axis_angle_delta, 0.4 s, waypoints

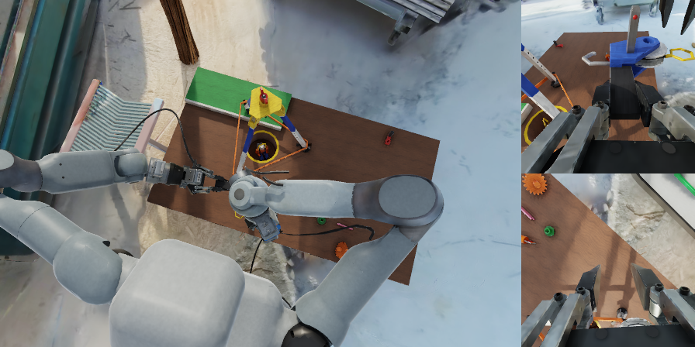R 236 -61 389, -7 -15 -99, -70 71 -6, 35. L 315 88 384, 17 -91 -38, -99 -15 -7, 24. Camera 115 -83 1541, 23 7 -97, 30 -95 0

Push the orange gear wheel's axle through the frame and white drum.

right position: -1.4 -14.8 -7.9; rotation: 0.34 -0.11 0.93 26.5; gripper: 3.4
left position: 0.0 0.0 0.0; gripper: 0.0
